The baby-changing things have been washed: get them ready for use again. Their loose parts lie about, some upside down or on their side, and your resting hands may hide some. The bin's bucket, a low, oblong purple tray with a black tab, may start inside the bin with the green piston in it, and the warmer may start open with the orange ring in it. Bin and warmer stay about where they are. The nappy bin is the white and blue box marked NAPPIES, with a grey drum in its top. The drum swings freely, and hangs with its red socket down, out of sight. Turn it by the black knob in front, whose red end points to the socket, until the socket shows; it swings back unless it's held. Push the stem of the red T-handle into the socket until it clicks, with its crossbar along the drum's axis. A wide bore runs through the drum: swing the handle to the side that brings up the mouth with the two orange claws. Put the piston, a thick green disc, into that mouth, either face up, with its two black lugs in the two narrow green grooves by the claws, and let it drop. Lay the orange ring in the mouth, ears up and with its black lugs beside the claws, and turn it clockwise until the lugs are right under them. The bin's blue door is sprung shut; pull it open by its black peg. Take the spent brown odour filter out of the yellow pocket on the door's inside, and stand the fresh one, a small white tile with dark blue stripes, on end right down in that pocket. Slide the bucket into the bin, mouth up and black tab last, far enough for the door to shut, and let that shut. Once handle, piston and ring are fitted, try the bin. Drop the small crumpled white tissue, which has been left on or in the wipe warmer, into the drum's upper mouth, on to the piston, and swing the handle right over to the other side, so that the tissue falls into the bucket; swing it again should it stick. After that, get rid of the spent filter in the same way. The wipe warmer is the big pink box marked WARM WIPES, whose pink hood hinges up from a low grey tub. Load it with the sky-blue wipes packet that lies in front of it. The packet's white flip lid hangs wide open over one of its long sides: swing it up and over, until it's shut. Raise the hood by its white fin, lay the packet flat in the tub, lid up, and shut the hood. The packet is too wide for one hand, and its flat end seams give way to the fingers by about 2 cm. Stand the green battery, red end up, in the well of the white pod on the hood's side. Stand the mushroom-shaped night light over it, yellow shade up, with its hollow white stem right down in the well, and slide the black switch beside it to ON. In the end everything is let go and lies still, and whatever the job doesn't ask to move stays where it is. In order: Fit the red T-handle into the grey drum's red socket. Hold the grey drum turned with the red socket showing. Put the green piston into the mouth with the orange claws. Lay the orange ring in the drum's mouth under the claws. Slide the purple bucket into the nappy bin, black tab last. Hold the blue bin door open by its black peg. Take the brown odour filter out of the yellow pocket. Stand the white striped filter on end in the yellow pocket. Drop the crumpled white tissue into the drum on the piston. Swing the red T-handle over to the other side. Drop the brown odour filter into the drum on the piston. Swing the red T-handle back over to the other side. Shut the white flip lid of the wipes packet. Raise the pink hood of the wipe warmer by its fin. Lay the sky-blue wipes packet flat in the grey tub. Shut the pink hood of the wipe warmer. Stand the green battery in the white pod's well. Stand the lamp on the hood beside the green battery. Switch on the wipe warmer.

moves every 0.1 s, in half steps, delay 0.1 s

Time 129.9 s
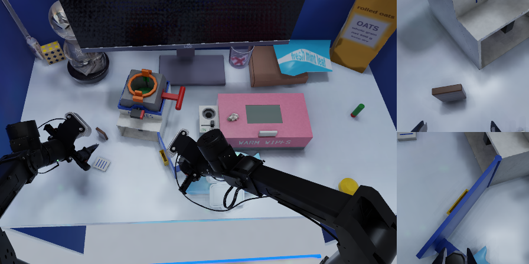C562 R493698331439570537552500586017 L430701348548564560571512431053

L511500485494516528500
L513502483491520535500
L516502480488524538500
L514502478488524538500
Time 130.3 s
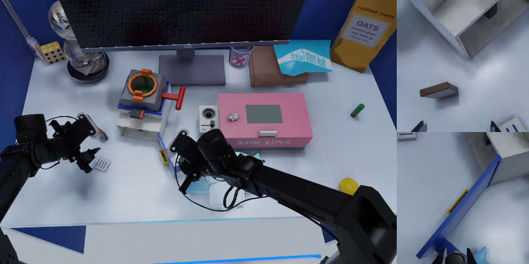C562 R493698331439570537552500586017 L432701346541575552560520423053

L513504477488524540500
L512504479488524540500
L512502479488524540500
L512502479488524540500
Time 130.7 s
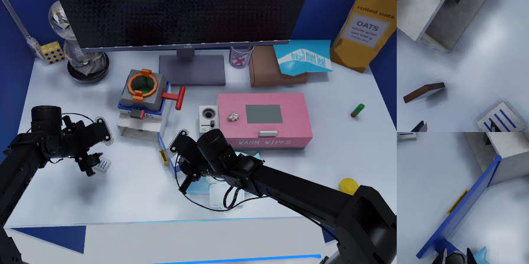C562 R493698331439570537552500586017 L435701343529587541542527413053

L511504477488522540500
L510504479488522538500
L508504480486522538500
L508504480486524540500
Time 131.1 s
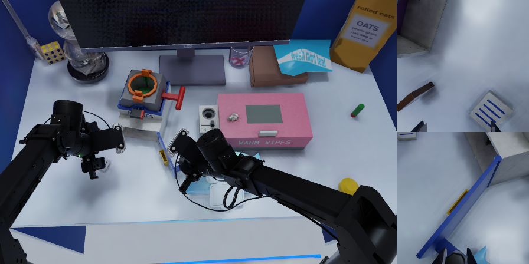C562 R493698331439570537552500586017 L438701340513594532522529407053

L509504477486524540500
L509504477486524540500
L507504478486522540500
L505502478488522540500
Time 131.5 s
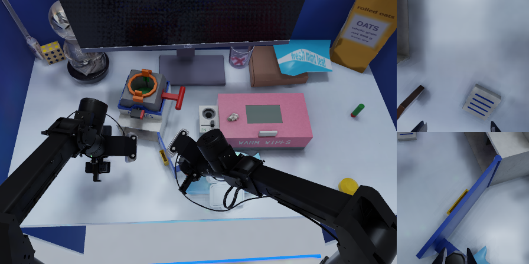C562 R493698331439570537552500586017 L441701337495597524500524403053

L505500478489522541500
L506498480489524541500
L504500481488522538500
L502500483489518533500
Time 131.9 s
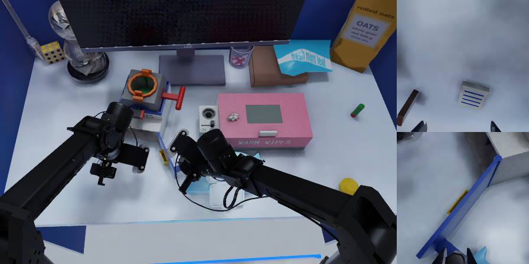C562 R493698331439570537552500586017 L443702334475595521481516403053

L501498485490514529500
L501498485492514528500
L501496485492516530500
L501496485492516528500
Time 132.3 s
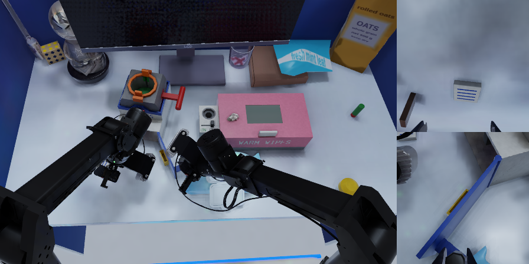C562 R493698331439570537552500586017 L445702332462590519469507405053

L498496490494510520500
L492496494496504511500
L493496497497502507500
L493498497
